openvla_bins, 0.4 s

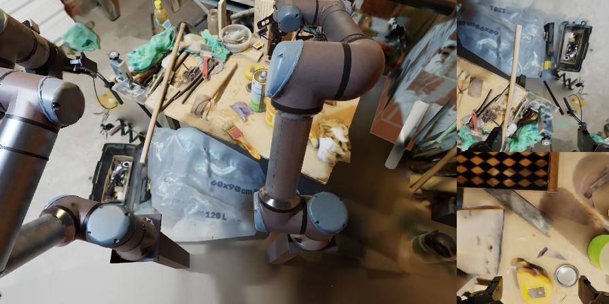R 193 -424 1110, -3 41 91, -37 84 -39, 88. L -418 -214 728, -1 0 100, -100 6 -1, 88. Camera 962, -2 -46 -89

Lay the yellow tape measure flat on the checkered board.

92 142 178 120 120 100 255 128 128 128 128 128 128 255
